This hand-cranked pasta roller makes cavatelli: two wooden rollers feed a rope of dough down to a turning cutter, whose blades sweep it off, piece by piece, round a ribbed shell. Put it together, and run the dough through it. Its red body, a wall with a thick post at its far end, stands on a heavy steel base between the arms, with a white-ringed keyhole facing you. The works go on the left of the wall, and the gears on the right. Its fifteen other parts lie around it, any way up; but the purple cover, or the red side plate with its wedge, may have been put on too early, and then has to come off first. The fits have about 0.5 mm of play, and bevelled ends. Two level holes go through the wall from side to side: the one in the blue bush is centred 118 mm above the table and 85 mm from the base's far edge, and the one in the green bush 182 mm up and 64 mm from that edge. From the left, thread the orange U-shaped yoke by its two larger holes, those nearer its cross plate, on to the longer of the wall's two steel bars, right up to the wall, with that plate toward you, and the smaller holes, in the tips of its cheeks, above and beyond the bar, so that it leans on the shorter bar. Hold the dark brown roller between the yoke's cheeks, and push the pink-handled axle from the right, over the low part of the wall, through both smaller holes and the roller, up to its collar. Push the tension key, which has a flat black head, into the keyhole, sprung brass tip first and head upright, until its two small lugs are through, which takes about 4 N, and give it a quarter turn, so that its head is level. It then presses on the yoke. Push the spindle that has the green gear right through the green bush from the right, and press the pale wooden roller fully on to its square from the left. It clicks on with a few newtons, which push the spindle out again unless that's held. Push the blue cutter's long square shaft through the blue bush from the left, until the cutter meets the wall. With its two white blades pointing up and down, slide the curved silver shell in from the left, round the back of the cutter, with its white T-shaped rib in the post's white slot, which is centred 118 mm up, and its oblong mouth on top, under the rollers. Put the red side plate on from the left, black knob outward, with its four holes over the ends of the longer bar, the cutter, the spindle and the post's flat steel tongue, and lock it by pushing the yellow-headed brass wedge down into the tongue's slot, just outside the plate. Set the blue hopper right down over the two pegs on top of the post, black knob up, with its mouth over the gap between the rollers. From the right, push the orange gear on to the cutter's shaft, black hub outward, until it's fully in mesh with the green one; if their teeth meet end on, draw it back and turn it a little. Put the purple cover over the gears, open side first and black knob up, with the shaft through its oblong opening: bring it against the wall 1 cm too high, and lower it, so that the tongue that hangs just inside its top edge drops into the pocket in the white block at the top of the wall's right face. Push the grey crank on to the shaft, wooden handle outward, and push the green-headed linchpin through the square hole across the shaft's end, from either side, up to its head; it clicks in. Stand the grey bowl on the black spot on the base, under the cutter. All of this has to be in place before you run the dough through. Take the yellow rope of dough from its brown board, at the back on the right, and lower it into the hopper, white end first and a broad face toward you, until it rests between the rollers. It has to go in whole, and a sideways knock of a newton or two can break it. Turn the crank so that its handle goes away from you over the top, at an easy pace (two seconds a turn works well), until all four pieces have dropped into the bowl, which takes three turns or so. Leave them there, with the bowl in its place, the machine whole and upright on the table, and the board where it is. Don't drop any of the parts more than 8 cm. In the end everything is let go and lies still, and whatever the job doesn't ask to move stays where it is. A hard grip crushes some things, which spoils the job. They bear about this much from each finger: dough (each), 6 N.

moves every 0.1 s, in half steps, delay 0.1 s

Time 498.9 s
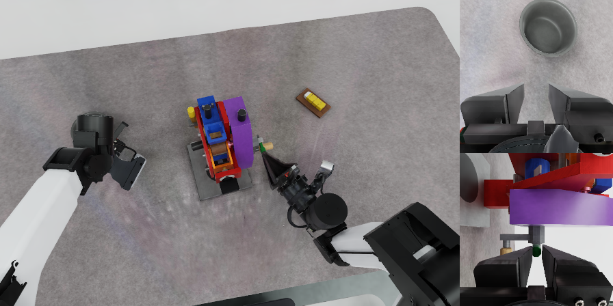C568 R516663318440502580499400502012 L420671320470584545555477580029

R496490502
R496492500
R496492500
R496492500
R496492500
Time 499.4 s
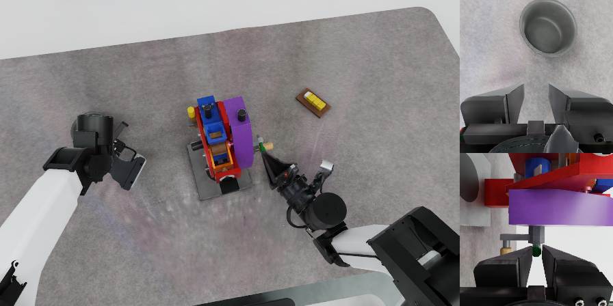C568 R516663318441503581499400503012 L420671320470584545555477580029

R496492502
R496492500
R496494500
R496494500
R497494499
R497494499
R497494499
R497494499
R497494499
R497496499
R497496499
R497496499
R497496499
R497496499
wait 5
R499498498
R500498496
R498498496500498500514
hold
hold
R496492495503496503491
R498492496503496503490
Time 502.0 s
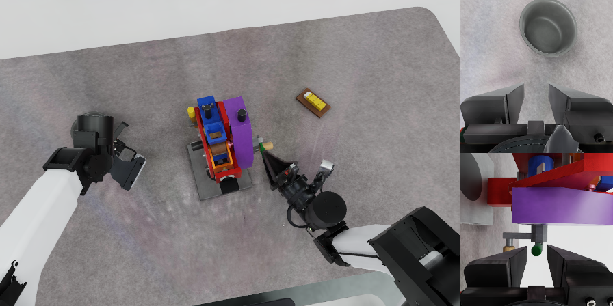C568 R517664318441505581498400505022 L420671320470584545555477580029

R497494497503498501494
R497498497
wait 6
R504498498
R506498498
R508500499
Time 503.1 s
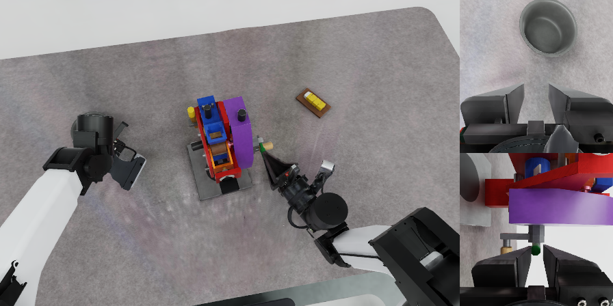C568 R517663318441504580499400504014 L420671320470584545555477580029

R508500499
R506500500
hold
hold
hold
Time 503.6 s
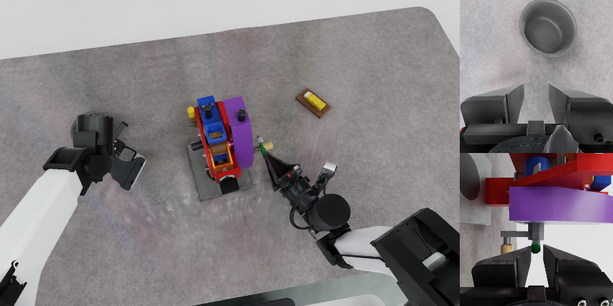C568 R518663317441504580499400504014 L420671320470584545555477580029

R503500501500500500518
R503500501500500500518
R500500500500500500510
hold
hold
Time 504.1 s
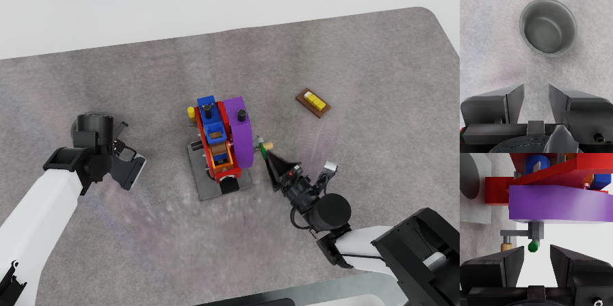C568 R518663317441503580499400503031 L420671320470584545555477580029

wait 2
R501500497
R504500494
R510500487
R516498480
R517498478
R514498481
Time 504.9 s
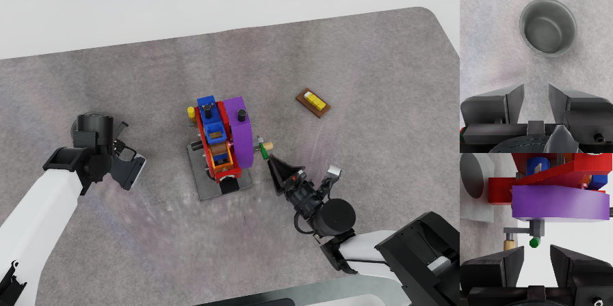C568 R520663314441504580499400504031 L420671320470584545555477580029

R511498485
R509496485
R508498488
R506498489
R508500488
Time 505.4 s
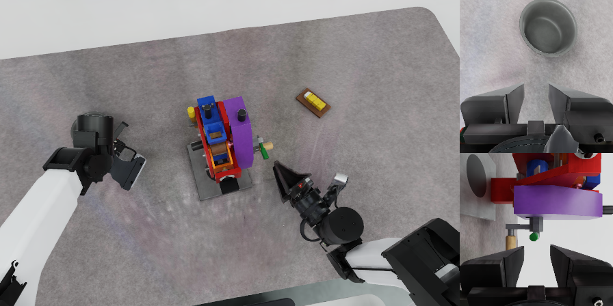C568 R523663311441504580499400504031 L420671320470584545555477580029

R507498491
R504498494
hold
hold
hold
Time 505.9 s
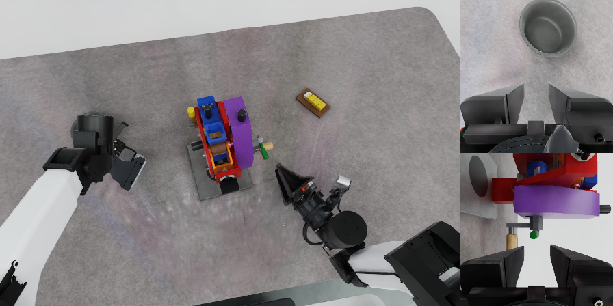C568 R524663309441503580499400503031 L420671320470584545555477580029

hold
R506504508496502500500 L485502506
R513508516491504499500 L470504512500498500500
R526522532478510500500 L459506517
R538530545468514502500 L462506518502498499500
R543538551463518505500 L479502513
R546540553459518506500 L495498509
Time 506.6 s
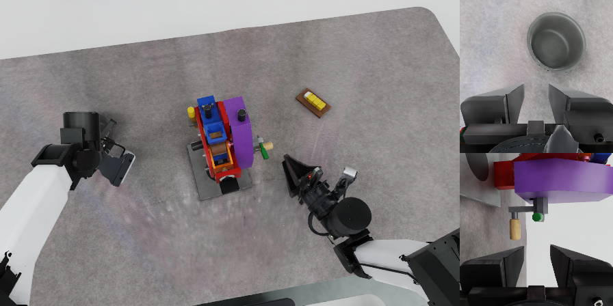C568 R529665316446513583500401515031 L413673322469584544553478582029

R528530532471512503500 L502498506
R528528532470512506500 L504500505
R534530545464514508500 L502500504
R543530556459518511500 L502500504
R540534550457518511500 L502498504
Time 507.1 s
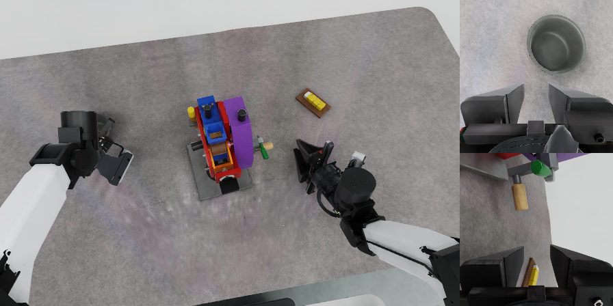C568 R538670328455531584508408538031 L412673322469584544553477581029

R540536549458520513506
R537536547456520514506
R537532547457520516505
R536530546457520516500
R535530542459520515500
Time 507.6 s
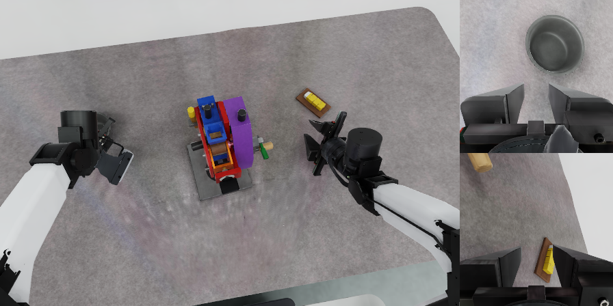C568 R547674341463551578524425561038 L412673323469584544554477581029

R531528539459520517500
R531526537458520518500
R530526535458522518500
R529526527458522518505
R526526522459522517505
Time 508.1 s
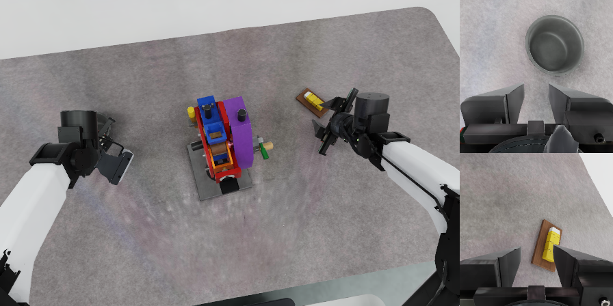C568 R554677353467567566543448574040 L412673323469584544554477581029

R515520509470514512500
R514520507472514511500
R515518511470516512500
R514516507472514511500
R513516501472516511500
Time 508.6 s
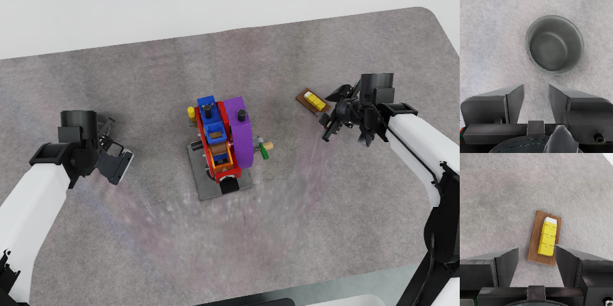C568 R559679358466577554556470577043 L412673323469584544554477581029

R512516502472516511500
R512516502472516511500
R507514497477510507500
R507514495473514509500
R509512496468518511500
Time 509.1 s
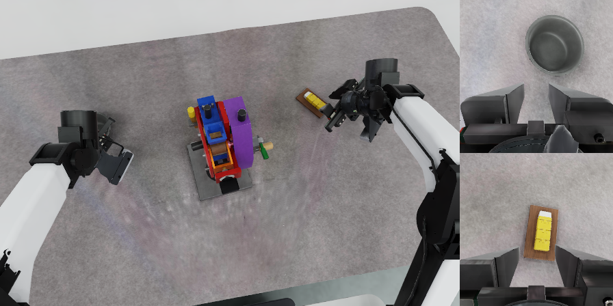C568 R561679361465582546564485575043 L412673323469584544554477581029

R510514492470516510500
R508516488475514508500
R504514488483508505500
R502512490490506502500
R501512491492504501500
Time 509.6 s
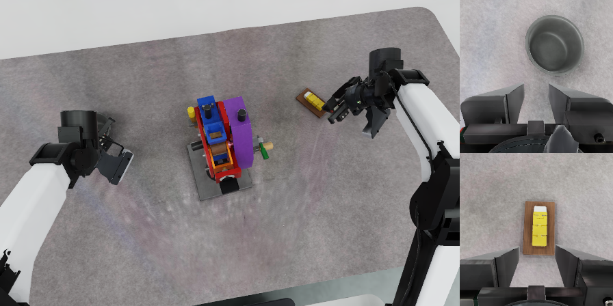C568 R563679361464585538570498571043 L412673323469584544554477581029

R501512491492504501500
R500510494494502500500
R500508496
R501506497
hold
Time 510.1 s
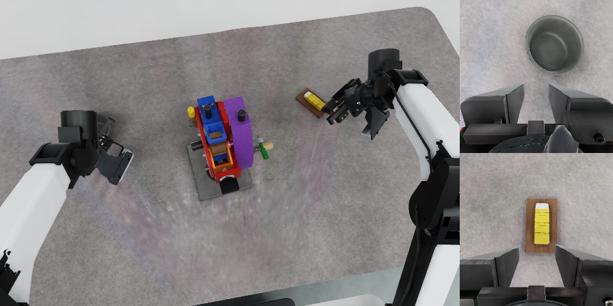C568 R562680360464586536571500570043 L412673323469584544554477581029

hold
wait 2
L489504505
L476506510
L451514518502496499500
L438518523
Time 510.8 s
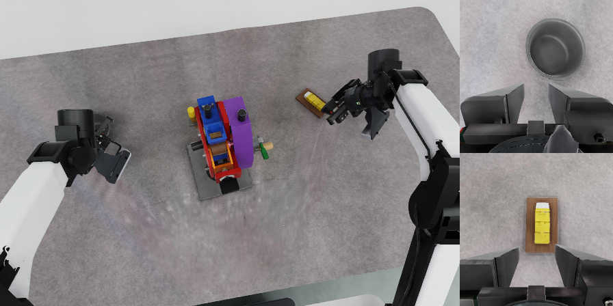C568 R562680360464586536571500570043 L409674324470584544553477581029

L451514518
L466518518
L474522520500500500500
L473524518
L479522513
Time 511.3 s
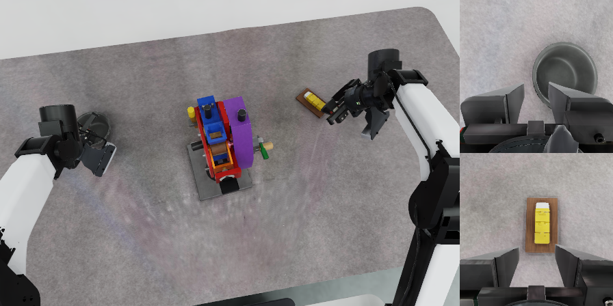C568 R562680360464586536571500570043 L399679329469584544552476582029

L488518512
L493518509
L492514508
L492512508
L492512508
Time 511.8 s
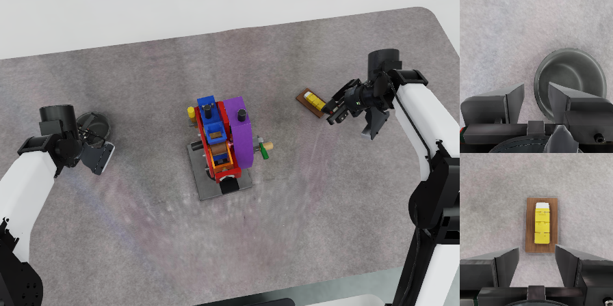C568 R562680360464586536571500570043 L397683331469584544552476582029

L494512507
L493510505
L495508504
L496506502
L497504499
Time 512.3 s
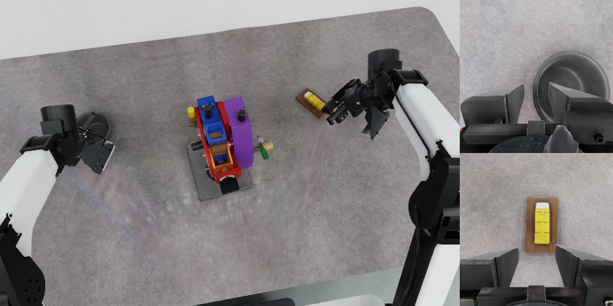C568 R562680360464586536571500570043 L396685333469584544552476582029

hold
L497502499
L497504499
L497504497
L497502499
hold
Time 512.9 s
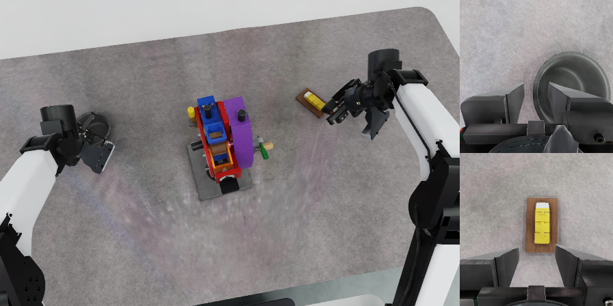C568 R562680360464586536571500570043 L396685333469584544552476582029

hold
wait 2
L500500500500500500471
L500500500500500500471
L500500500500500500486
L500504496500498500495
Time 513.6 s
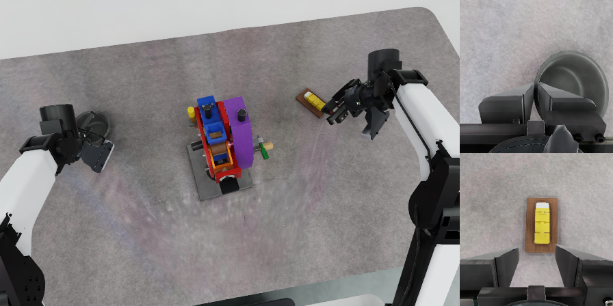C568 R562680360464586536571500570043 L396685333469584545552475582005

L500504494497498499495
L500504496497500499495
L500496496
L500488496
L506472498
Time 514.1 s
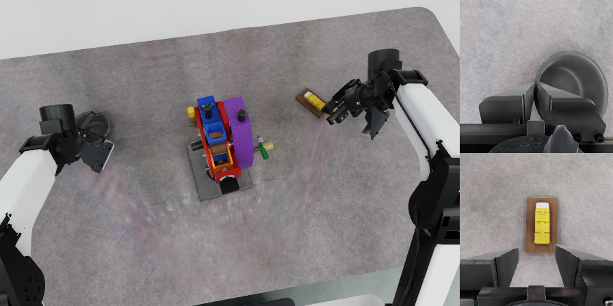C568 R562680360464586536571500570043 L396684333469584545552475582005

L511456500502504499495
L532448504508514494495
L551444509513522490496
L571454509514530488496
L578464506515534485496
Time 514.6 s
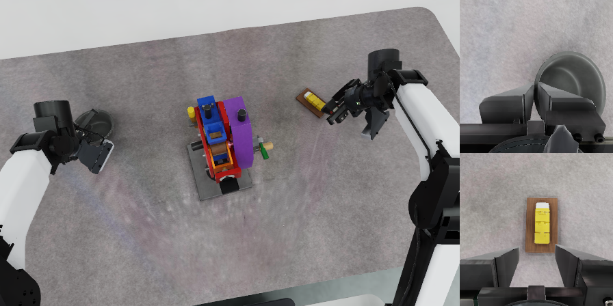C568 R562680360464586536571500570043 L402677331477585547558473577005

L556472509513524490496
L556468509515524489496
L565466505516528487496
L557468507515524489496
L560466508515526489496
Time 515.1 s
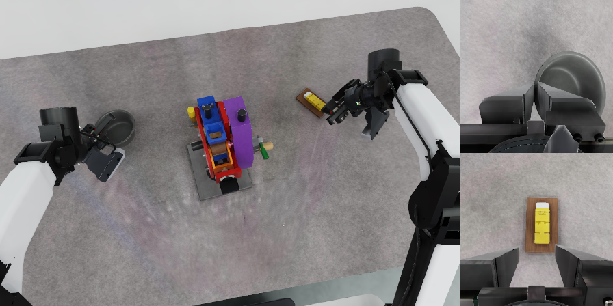C568 R562680360464586536571500570043 L418673330498583556570461560005

L566466503516530487496
L556470505514524488496
L556468505515524489496
L555470501513526490496
L556468500512526488496
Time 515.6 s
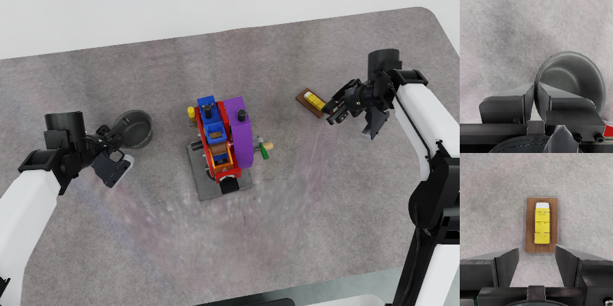C568 R562680360464586536571500570043 L430670329516579559576452544005

L546470502512522488496
L540472503511518491496
L535474505511516491496
L530474505510514494496
L526476505510510494496
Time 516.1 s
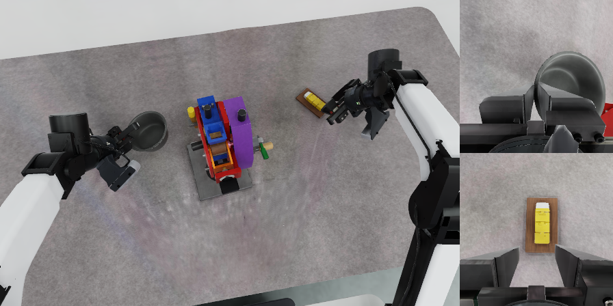C568 R562680360464586536571500570043 L438667328528576559578446533005

L521478504508508494496
L519478505508508494496
L521478504508510494496
L523478503508510494496
L519478503508508494496
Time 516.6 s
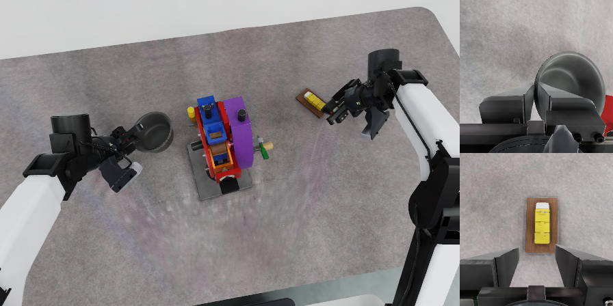C568 R562680360464586536571500570043 L442666327534574558578444527005

L513480505507504497496
L508482508507502497496
L506482508507502497496
L505482507507502497496
L505482507507502497496
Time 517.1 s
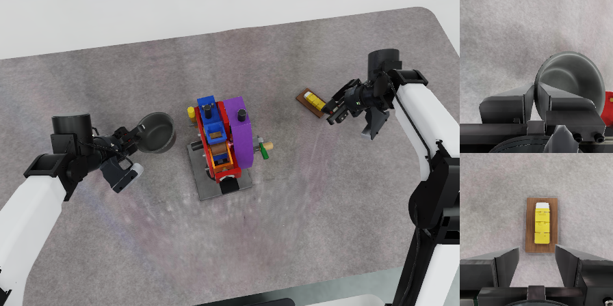C568 R562680360464586536571500570043 L443666327535573558578443525005

L502488506
L502494504
hold
hold
hold
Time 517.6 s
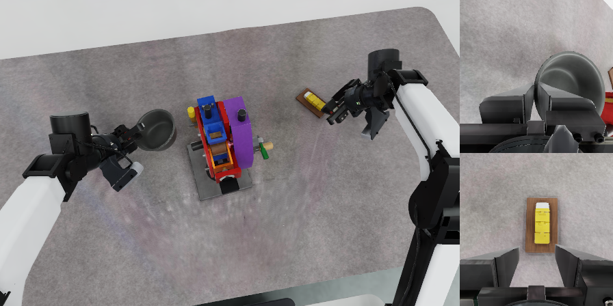C568 R562680360464586536571500570043 L443664328536571560578441523005

L505510491499500503496
L508520482498502505496
L514532462496504512496
L515538446496504517496
L513530453496504517496
L516526454499506518496
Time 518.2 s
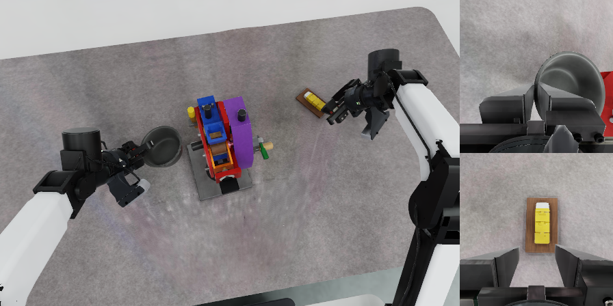C568 R562680360464586536571500570043 L446670319534575556582447522005

L523524447500508520496
L528524443498510520496
L537524452501514519496
L545524457505516517496
L540520466506514515496
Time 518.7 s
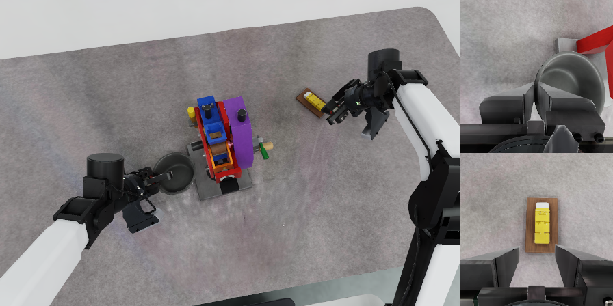C568 R562680360464586536571500570043 L454676307529580553590458514005

L539518484505512513496
L538518497506508510496
L526514500505506507496
L515512511
L514510522
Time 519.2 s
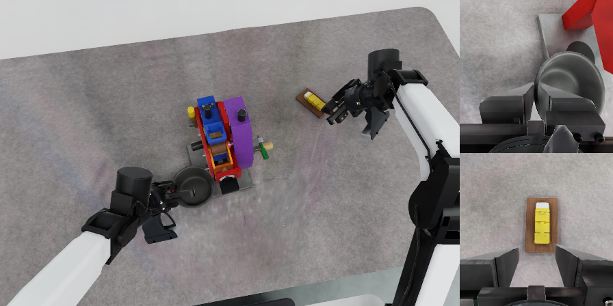C568 R562680360464586536571500570043 L463679303529580553593463504005

L512508519
L510504518
L509504516
L509504516
L505502511
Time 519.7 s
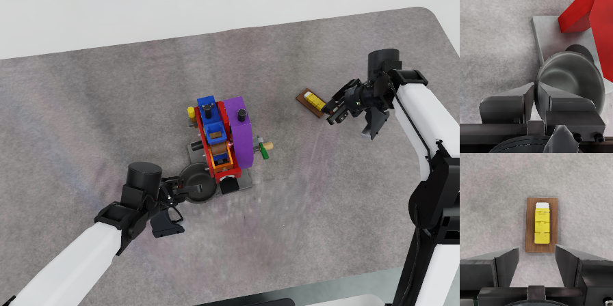C568 R562680360464586536571500570043 L467682306529580552593464503005

L503502512
L505504513
L507504512
L504504509
L503506507
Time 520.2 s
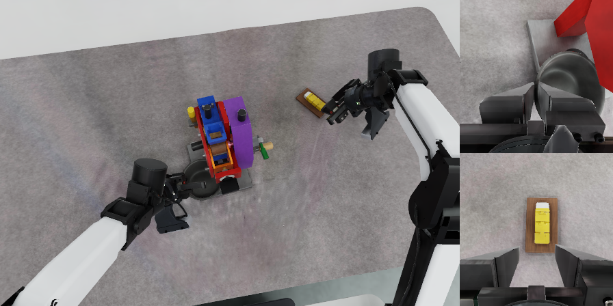C568 R562680360464586536571500570043 L469682309530579553593463503005

L500506504
L497506503
L496506502
L496506500
L496506500
L496506500
L497506499
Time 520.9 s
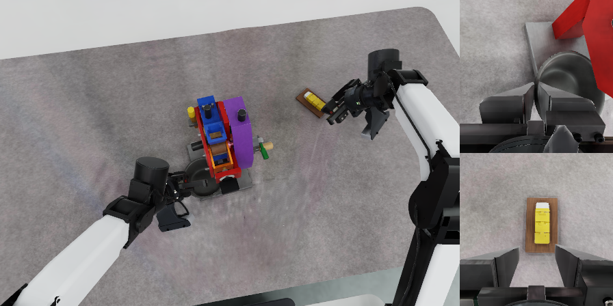C568 R562680360464586536571500570043 L469682310530579554593463503005

L497506499
L497506499
L497504497
L497504497
L497504497
L497504499
L497504499498498501527
L497504499498498501527
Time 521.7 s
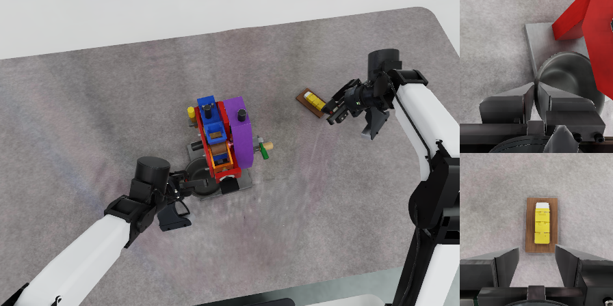C568 R562680360464586536571500570043 L469682310528579554593464504009

L501500497500500500518
L505490502
L506490504
L506492504
L505494502
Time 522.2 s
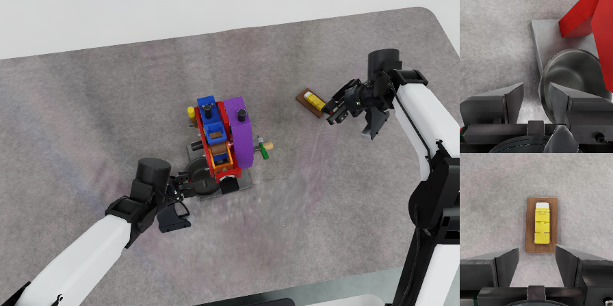C568 R562680360464586536571500570043 L468683309526581553594466505030

L503492501
L501492497
L496486491
L494480485
L488476477
